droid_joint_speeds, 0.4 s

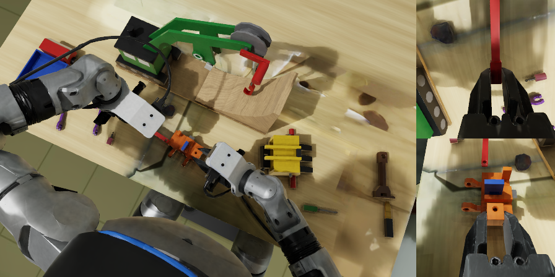R joints -20 -26 53 0 18 10 31, 199 58 33, 11 89 -45, 99 -13 -2, 17. L joints -48 86 -70 -14 -13 16 -62, 209 216 52, -4 -19 -98, -99 14 1, 11. Camera 107 -5 712, 19 9 -98, 43 -90 0

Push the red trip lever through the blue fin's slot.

[0.00, -0.01, 0.00, 0.00, 0.00, 0.00, 0.00, 0.97, -0.03, -0.08, 0.00, -0.10, -0.01, 0.22, 0.03, 1.00]
